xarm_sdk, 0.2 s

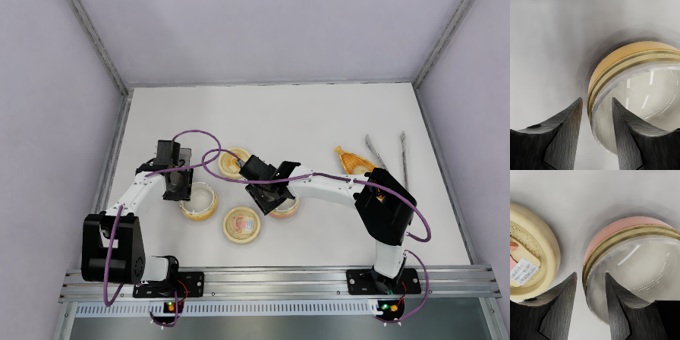R 224 14 42, 28 21 -94, 61 -79 1, 30. L 260 283 40, 36 -4 -93, -9 -100 1, 30. Camera -172 36 968, 49 2 -87, -1 -100 -2
right.set_servo_cartesian([223.7, 14.4, 41.6, 179.6, -20.6, 37.7])
right.set_gripper_position(281)
left.set_servo_cartesian([260.1, 282.7, 40.4, 179.5, -20.9, -5.1])
left.set_gripper_position(281)

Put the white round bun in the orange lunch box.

right.set_servo_cartesian([222.1, 3.6, 92.0, 179.6, -17.9, 38.3])
right.set_gripper_position(315)
left.set_servo_cartesian([256.0, 285.0, 74.1, 180.4, -18.7, -4.9])
